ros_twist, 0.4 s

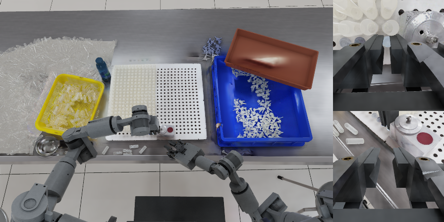R 368 61 100, 49 55 -67, 75 -66 0, 17. L 448 144 66, 11 -7 -99, 1 -100 8, 8. Camera 7 45 1271, 42 2 -91, 1 -100 -2

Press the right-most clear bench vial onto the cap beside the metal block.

right_twist: {linear: {x: 0.000, y: 0.000, z: 0.000}, angular: {x: 0.00, y: 0.00, z: 0.00}}
right_gripper: {position: 0.018}
left_twist: {linear: {x: -0.005, y: 0.005, z: 0.054}, angular: {x: 0.00, y: 0.00, z: 0.00}}
left_gripper: {position: 0.006}
